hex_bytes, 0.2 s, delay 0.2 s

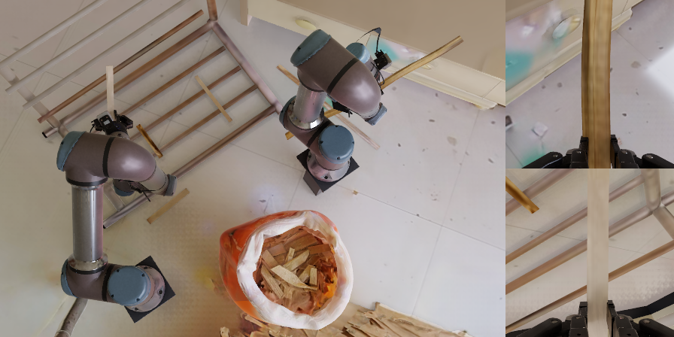R -526 1898 716, -33 56 76, -93 -31 -18, 23. L 456 1857 798, 41 91 -1, 38 -18 -91, 25. Camera 2172, 0 97 26, 100 0 0

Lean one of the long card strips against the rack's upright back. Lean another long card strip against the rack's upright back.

7F389C97A7376CF696FFF71E5AA68993E8C96AAFF6
